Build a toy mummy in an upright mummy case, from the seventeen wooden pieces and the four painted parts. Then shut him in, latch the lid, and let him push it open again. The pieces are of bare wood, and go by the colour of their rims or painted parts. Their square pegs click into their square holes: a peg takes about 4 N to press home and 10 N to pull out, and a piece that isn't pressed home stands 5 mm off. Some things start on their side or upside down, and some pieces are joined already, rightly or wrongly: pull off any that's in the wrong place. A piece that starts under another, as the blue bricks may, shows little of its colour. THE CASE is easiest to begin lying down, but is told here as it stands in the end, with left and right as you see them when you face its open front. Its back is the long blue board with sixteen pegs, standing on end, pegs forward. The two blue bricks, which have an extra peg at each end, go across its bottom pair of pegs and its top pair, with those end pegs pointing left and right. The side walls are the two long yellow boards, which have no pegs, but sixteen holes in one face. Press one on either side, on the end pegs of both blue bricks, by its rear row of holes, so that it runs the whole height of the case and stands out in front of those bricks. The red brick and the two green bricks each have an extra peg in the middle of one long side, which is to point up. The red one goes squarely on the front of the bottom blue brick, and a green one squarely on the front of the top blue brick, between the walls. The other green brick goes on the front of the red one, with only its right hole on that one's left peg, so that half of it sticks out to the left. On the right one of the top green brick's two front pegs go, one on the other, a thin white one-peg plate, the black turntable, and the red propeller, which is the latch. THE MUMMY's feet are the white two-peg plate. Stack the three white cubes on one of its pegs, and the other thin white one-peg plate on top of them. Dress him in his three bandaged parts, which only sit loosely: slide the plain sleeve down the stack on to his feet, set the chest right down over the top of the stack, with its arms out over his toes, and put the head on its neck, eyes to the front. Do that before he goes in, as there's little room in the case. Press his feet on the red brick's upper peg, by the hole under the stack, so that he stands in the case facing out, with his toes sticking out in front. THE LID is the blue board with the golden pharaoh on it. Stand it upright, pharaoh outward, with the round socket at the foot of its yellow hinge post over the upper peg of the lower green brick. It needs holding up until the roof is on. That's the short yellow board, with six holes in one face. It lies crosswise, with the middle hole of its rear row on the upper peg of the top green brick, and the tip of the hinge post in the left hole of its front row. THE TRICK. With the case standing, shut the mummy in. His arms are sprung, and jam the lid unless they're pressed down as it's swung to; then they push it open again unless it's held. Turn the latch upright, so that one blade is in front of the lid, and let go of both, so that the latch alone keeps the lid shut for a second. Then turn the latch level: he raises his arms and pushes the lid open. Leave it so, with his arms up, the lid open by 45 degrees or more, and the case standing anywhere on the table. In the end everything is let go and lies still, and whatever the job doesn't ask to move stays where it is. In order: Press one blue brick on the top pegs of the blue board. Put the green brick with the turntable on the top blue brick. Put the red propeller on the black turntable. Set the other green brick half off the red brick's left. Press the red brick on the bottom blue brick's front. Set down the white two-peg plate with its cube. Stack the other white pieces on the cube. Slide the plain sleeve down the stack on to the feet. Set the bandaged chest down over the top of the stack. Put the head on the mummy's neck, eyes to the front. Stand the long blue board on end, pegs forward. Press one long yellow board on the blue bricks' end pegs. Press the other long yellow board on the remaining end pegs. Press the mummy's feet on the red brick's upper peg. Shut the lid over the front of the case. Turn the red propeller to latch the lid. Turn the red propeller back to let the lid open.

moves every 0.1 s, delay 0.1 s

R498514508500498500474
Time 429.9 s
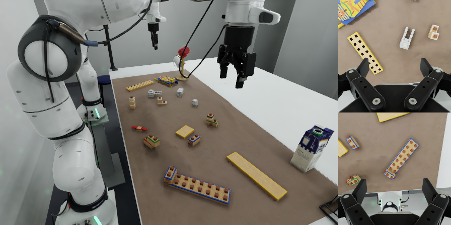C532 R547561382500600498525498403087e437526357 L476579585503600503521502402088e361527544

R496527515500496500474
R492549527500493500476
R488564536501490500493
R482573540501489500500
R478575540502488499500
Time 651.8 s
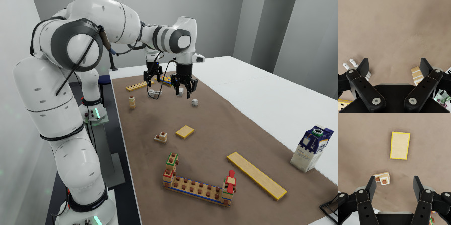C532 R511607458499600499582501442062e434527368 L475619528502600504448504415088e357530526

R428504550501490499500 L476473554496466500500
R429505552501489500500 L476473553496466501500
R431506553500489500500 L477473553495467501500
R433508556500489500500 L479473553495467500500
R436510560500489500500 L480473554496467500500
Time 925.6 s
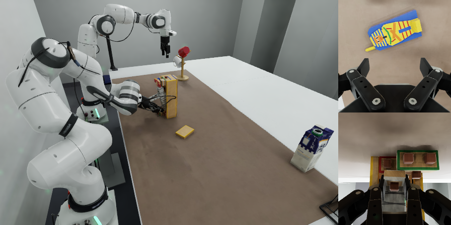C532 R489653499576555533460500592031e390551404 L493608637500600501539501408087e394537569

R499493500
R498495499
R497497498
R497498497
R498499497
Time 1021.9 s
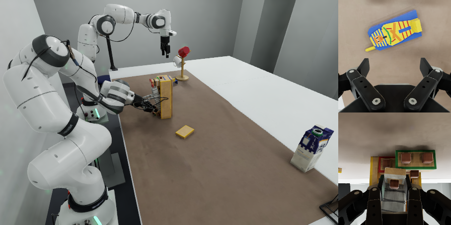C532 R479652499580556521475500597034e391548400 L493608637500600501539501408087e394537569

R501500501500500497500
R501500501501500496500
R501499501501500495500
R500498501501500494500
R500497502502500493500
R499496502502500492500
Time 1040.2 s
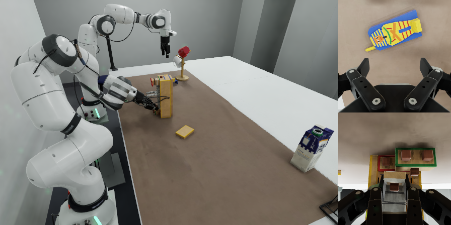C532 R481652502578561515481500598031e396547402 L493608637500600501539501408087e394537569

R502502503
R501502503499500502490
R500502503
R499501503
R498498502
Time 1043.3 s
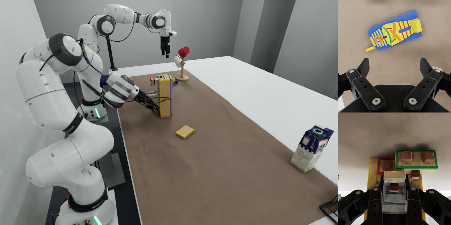C532 R481653504573568513481500598031e400546403 L493608637500600501539501408087e394537569

R498512495501502498490
R499510495501501498490
R500507496501501497490
R500504498501501497490
R500503498501500497490
R501502498501500497490
R501502498501500497490
R501503498501501497490
R501503498501501497490
R501503498501501497490
R501503498501501497490
R501503498501500497490
R502502498
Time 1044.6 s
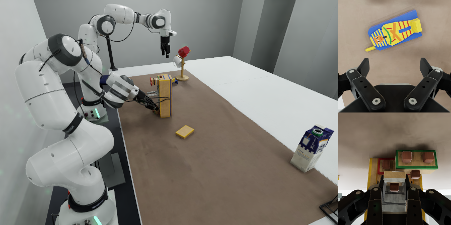C532 R481653504574566514481500598031e400546403 L493608637500600501539501408087e394537569

R502502498
R502502498
R502502498
R502502498
R502502498
R502502498
R501500499
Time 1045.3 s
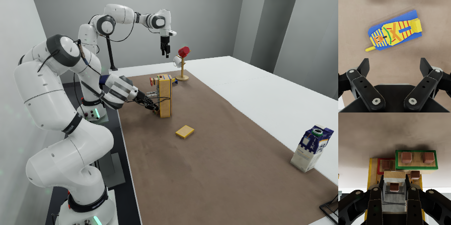C532 R481653504575565514481500598031e399547403 L493608637500600501539501408087e394537569

R500499500499499502490
R500498500499500503490
R500497500499500505490
R500497500498500507490
R500496500498500508490
R500496500498500509490
R500495500498500510490
R499495499498500509490
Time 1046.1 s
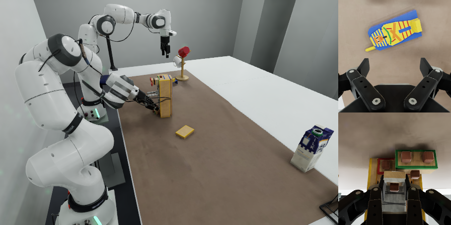C532 R481653504573567515481499598031e400546403 L493608637500600501539501408087e394537569

R499496499498500508490
R498496499498500506490
R498497499498500505490
R498497500498500505490
R498497500498500504490
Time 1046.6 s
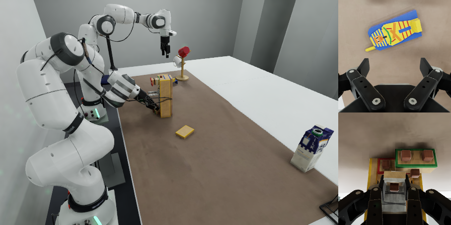C532 R481653504570570514481499598031e403544402 L493608637500600501539501408087e394537569

R498497500498500503490
R498497500
R498498500
R498499500
hold
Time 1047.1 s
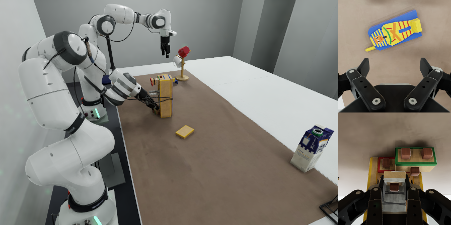C532 R481652503567573513481500598031e405542401 L493608637500600501539501408087e394537569

hold
hold
hold
hold
hold
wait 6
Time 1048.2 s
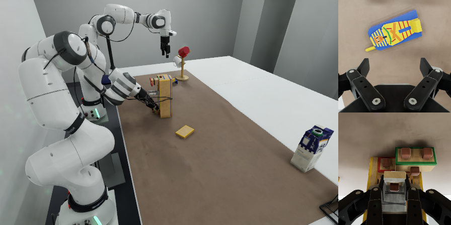C532 R481652503568573513481500598031e405542401 L493608637500600501539501408087e394537569

hold
hold
hold
R501499501
R501499502
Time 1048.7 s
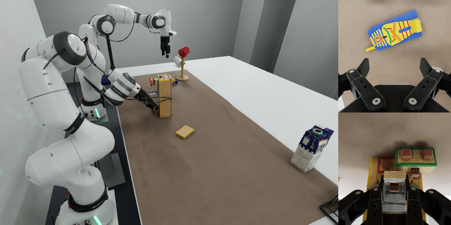C532 R481652503568572513481501598031e405543401 L493608637500600501539501408087e394537569

R501499501
R500507499
R499515496500500502490
R498518494
R498519493499501503490
R498517493500500503490
R498516492501498503490
R498516493499500503490
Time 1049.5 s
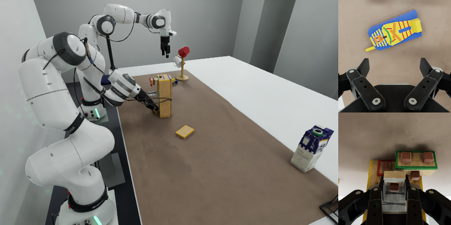C532 R481653503568572513481501598031e404544402 L493608637500600501539501408087e394537569

R498516494497502502490
R499513495498501502490
R499510496500500501490
R500506497
R501502499501499499490
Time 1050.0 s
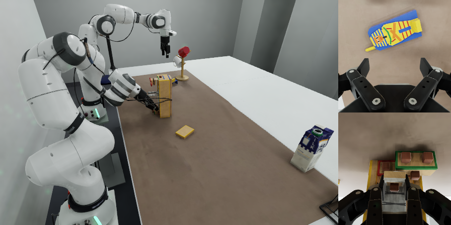C532 R481653503568573512482500598031e404544402 L493608637500600501539501408087e394537569

R501501499
R501500499
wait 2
R501502499
R501502499
R501502499
R501502499
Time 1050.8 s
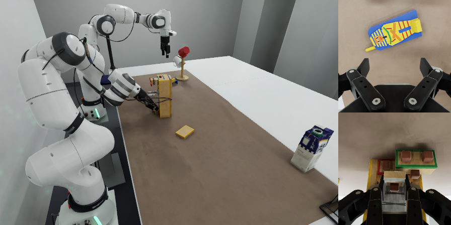C532 R480653504568572513482500598031e404544402 L493608637500600501539501408087e394537569

R501502499
R501501499
hold
hold
hold
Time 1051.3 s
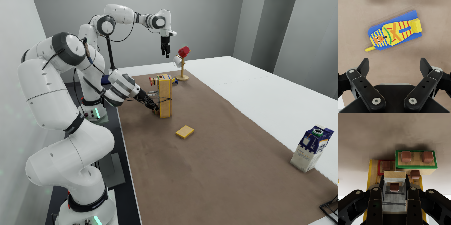C532 R480653504568572513481500598031e404544402 L493608637500600501539501408087e394537569

R500500500500500500514
R499498500500500500505
R496497500500500499505
R493495498500500498500
R480493495501500493500
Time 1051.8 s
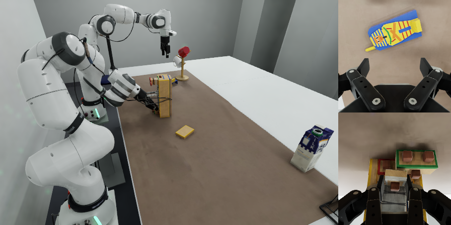C532 R480653504569571515480499598036e402544401 L493608637500600501539501408087e394537569

R471490491502501488500
R462489488502502485500
R458488486501502483500
R460486486501503483500
R464483486502503483500
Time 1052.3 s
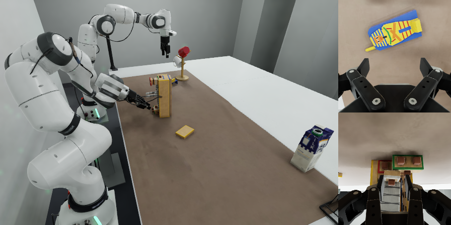C532 R465649502578560518478499598036e392544396 L493608637500600501539501408087e394537569

R475474487502503484500
R483465488502504485500
R493458490501504487500
R499454492501504488500
R508453495501504491500
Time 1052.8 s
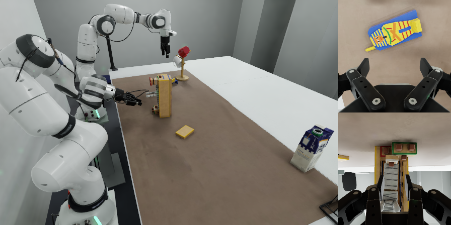C532 R455638501587544520479499598036e383546389 L493608637500600501539501408087e394537569

R514453496500504494500
R513467496499503497500
R509481494497503500500
R505493492496503501500
R502497491495502501500
